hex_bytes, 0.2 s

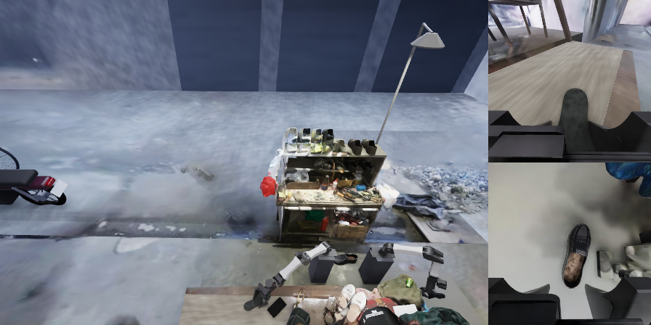R 1535 2100 921, -6 87 -49, -100 -2 9, 73. L 100 1935 808, -77 41 -48, -53 0 85, 74. Camera 1946, 0 59 81, 100 0 0

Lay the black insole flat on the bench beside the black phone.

7FE8048008008008000528447D97C28257EC810002
